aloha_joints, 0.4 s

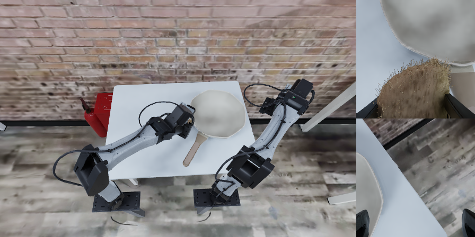R joints -43 92 99 -69 -4 -7, 288 -477 261, 40 -28 -87, -57 -82 0, 87. L joints -52 93 76 -35 -10 -14, 292 -92 181, 52 -37 -77, -56 -83 2, 49. Camera -127 -39 950, 51 -3 -86, -4 -100 1
[-0.905, 1.615, 1.327, -0.608, -0.175, -0.248, 0.50, -0.743, 1.605, 1.733, -1.197, -0.067, -0.117, 0.89]

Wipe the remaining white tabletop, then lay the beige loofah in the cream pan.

[-0.892, 2.102, 1.935, -0.669, -0.054, -0.058, 0.35, -0.743, 1.605, 1.733, -1.197, -0.067, -0.117, 0.90]
